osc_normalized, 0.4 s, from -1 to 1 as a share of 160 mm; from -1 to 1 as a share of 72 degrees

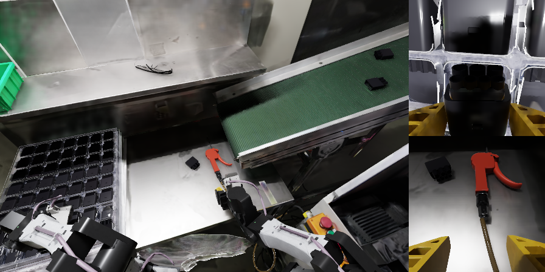R 306 -32 97, 81 30 -50, 35 -94 1, 47. L 84 508 94, 13 20 -97, 35 -93 -15, 50. Camera -59 30 841, 65 4 -76, 6 -100 0

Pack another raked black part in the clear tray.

[0.000, 0.000, 0.000, 0.000, 0.000, 0.000, -0.01, -0.004, -0.004, 0.002, -0.002, -0.002, -0.003, -0.37]
